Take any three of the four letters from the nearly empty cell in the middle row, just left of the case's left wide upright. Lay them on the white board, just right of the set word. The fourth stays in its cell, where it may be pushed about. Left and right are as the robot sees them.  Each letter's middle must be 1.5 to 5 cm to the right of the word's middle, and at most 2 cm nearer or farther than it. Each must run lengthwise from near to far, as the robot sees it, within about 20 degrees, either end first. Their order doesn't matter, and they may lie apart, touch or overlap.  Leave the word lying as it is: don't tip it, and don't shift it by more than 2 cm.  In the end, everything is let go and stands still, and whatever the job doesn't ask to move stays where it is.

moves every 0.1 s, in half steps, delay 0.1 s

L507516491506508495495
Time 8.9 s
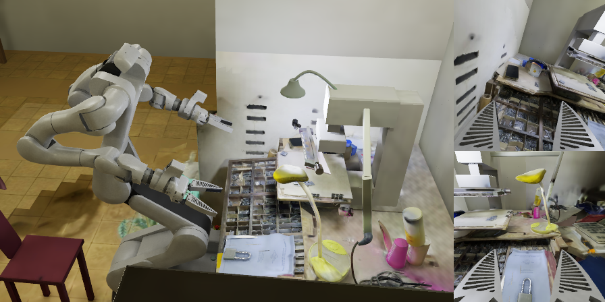C535 R496763557592536488487500401119e338722598 L511765686592537488500468405119e348722692

L514532482511516491495
L523546473519522490494e524530586
L528554467523524489494e537538594
L519534474515518492494
L521530471513518494494
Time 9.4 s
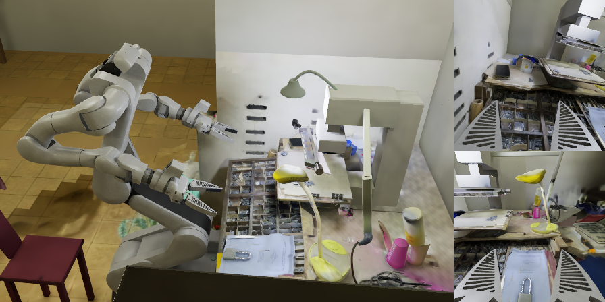C535 R496763557592536488487500401119e338722598 L515775681592533478484480403109e353727705

L526542465520524496494
L523534475516518496494
L525532473516518498494
L530542462520522500494
L523536469516518500494
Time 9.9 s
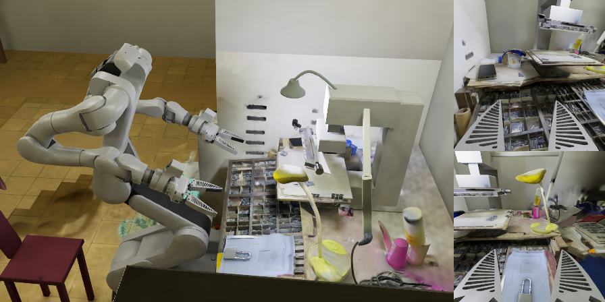C535 R496763557592536488487500401119e338722598 L520785673588535468468494406097e362735714

L525536471518518502494
L528546461523522505494
L523532471517516504494
L525532473517518504494
L530544462523522509494
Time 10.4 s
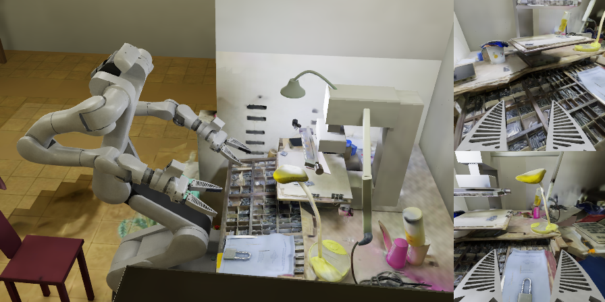C535 R496763557592536488487500401119e338722598 L526794665581543460453507412085e376743723

L524528477517514506494
L526524479517514506494
L528542467523520511494
L537540468530524513494
L539534473530522513494
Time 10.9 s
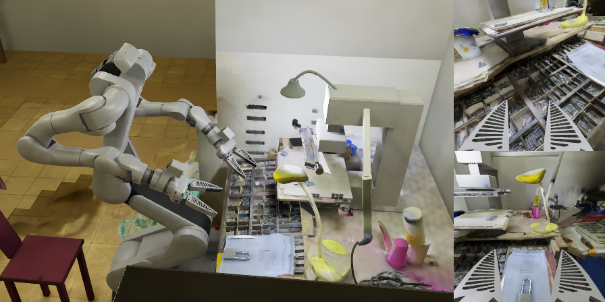C535 R496763557592536488487500401119e338722598 L531804655568558456437516424073e398749730

L542530479530520513494
L542528481528520515494
L545522487528520515494
L547518493530518513494
L546512499530518513494
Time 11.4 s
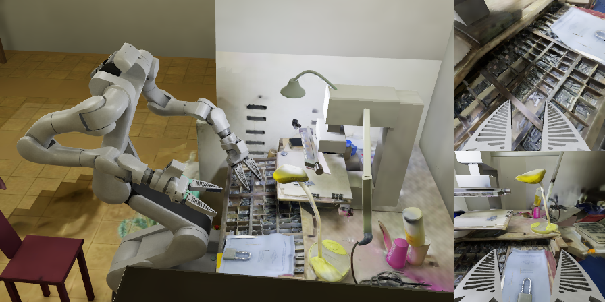C535 R496763557592536488487500401119e338722598 L535815646548578460420520444061e435748733

L546508501528518513494
L549504506528516513494
L547502507528516513494
L546498513525518511494
L544494515526518513494
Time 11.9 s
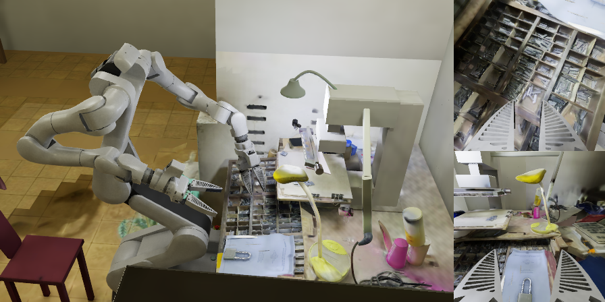C535 R496763557592536488487500401119e338722598 L539823644526593473408516466049e469734726

L536494518524518513494
L536486516521520512494e575426453
L523488524522520514494
L521486526517518510494
L520484520513514507494
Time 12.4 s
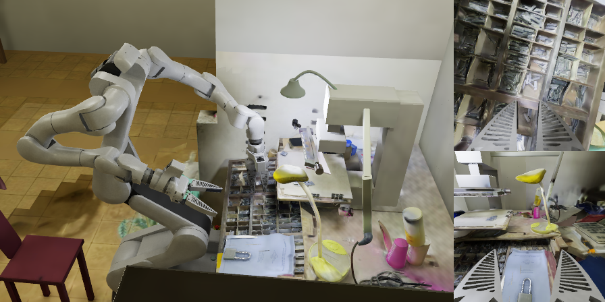C535 R496763557592536488487500401119e338722598 L540825649507599491401506486038e488717716

L512490517509510505494e524454485
L508490513504508502494e519458494
L512488515504506500494
L506492513504504502494
L499496510502504504494
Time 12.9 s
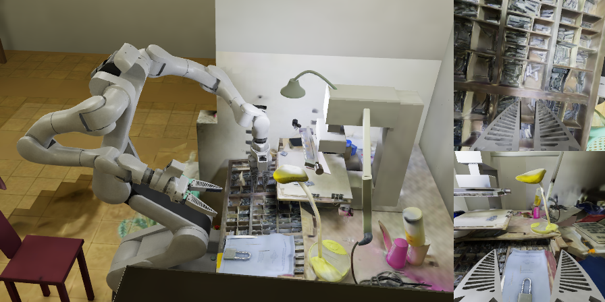C535 R496763557592536488487500401119e338722598 L541824654503600498400503494026e493708713

L499498508502506504494
L497498510504506504494e513468490
L501496508502502502494e513468490
L516488500500500498494
L508494501500500498494
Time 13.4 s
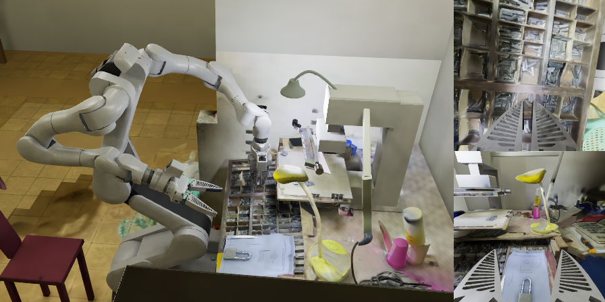C535 R496763557592536488487500401119e338722598 L540824656500600500400500497014e495704712

L500500500500500500495
L500500498500500500495
L500500500500500500495
hold
hold
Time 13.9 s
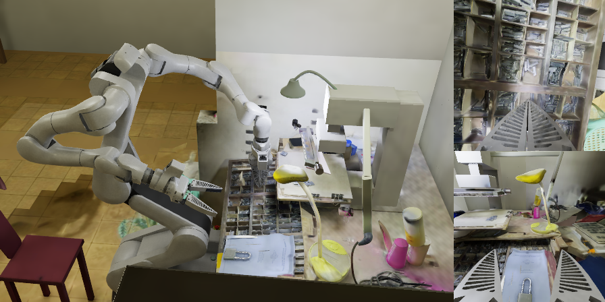C535 R496763557592536488487500401119e338722598 L541824656500600500400500497000e496702712

hold
Le509472493
Le518444484
L516488498e520430478
L524482495e519430472
L523482493e516432466
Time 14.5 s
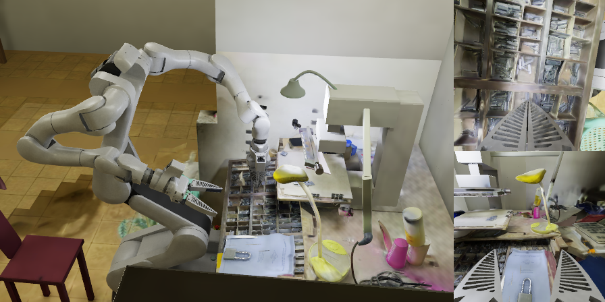C535 R496763557592536488487500401119e338722598 L538826657498600501400498497000e498693708

L523482491e514434460
L521484490e509436455
L521484488e506440449
L520484486e504444445
L520484486e501448441
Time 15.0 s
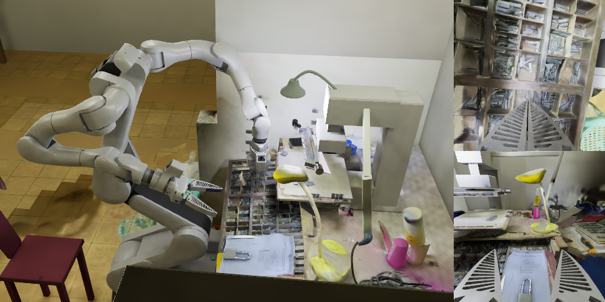C535 R496763557592536488487500401119e338722598 L538825658498600501400498496000e501678698

L518486486e497454438
L516486484e494460434
L514488484e490464431
L514490484e488472429
L514490482e486478427
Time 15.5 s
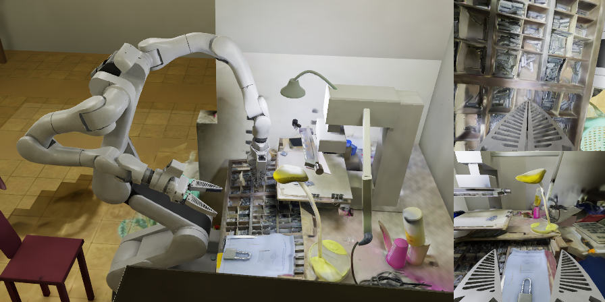C535 R496763557592536488487500401119e338722598 L539825658499600501400499496000e500669683

L512490483e482484428
L510492483
L508494483
L503498494
L504498496
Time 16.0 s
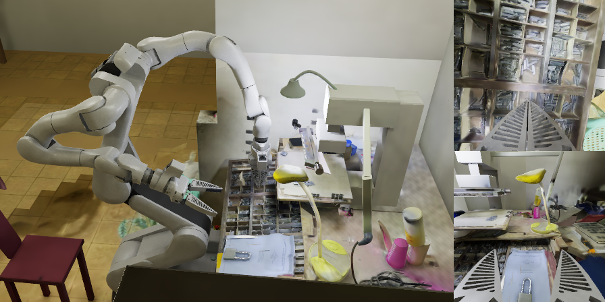C535 R496763557592536488487500401119e338722598 L540824657500600501400500497000e497666671

L502498496
hold
hold
L500500498500544502500
L500500498500590502500
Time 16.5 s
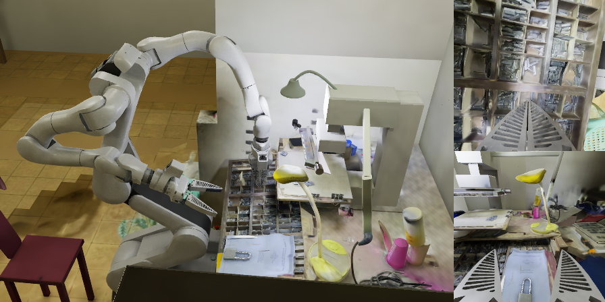C535 R496763557592536488487500401119e338722598 L541824657500600501400500504000e497666671

L495500493498606502500
L491500491498606502500e506502519
L493498493498604502500e509506525
L494502499498604502500
L492504499500604502500
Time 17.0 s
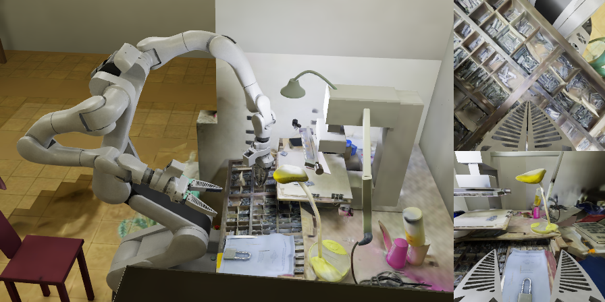C535 R496763557592536488487500401119e338722598 L542823656501600500444500583000e497666672

L492504497500606502500
L492502497500606502500e504514504
L490502499502604502500e505510509
L491508509500562496500
L486512516499522492500
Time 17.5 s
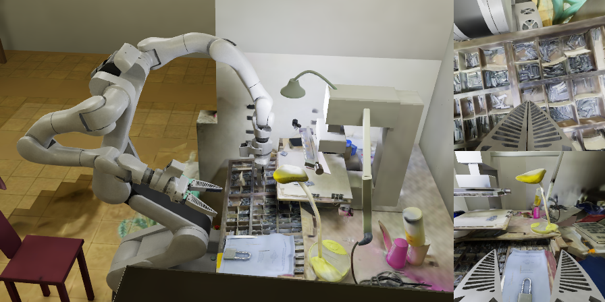C535 R496763557592536488487500401119e338722598 L541824656501600500529500596000e498668671

L493508513499504488500e507480545
L503502510501502492500e507490547
L501504508499498494500
L495508511499500494500
L495508511499500492500
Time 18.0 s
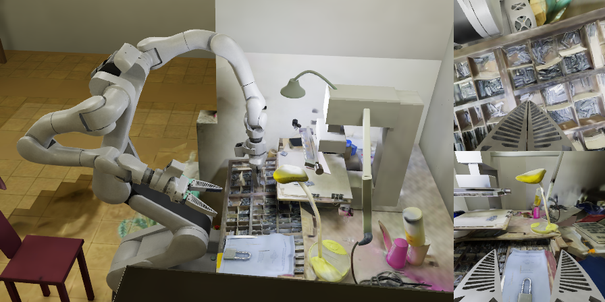C535 R496763557592536488487500401119e338722598 L539825658508600499535498594000e499665679

L501504512499500490500e504496538
L501504510499500490500e505498542
L500504504
hold
hold
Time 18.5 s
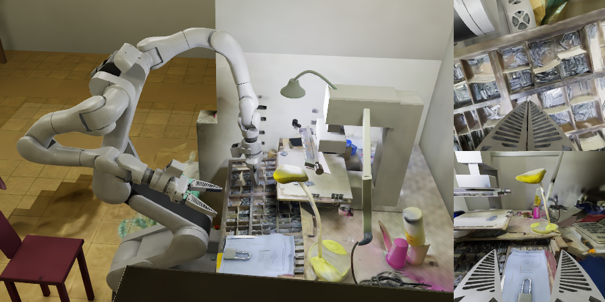C535 R496763557592536488487500401119e338722598 L538826660513599499534497594000e499664684

hold
hold
hold
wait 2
L500512500
L502522500
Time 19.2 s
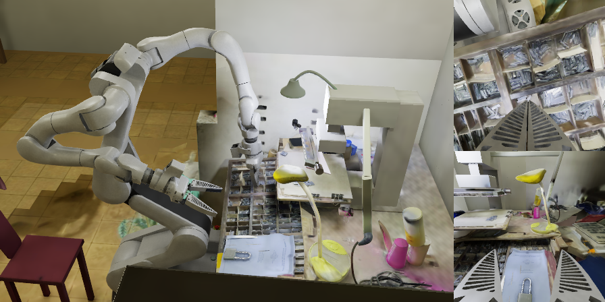C535 R496763557592536488487500401119e338722598 L538827660514599499534497594000e499665685

L506528499
L506530497
L504526498e505530509
L504522496e506526513
L499520506
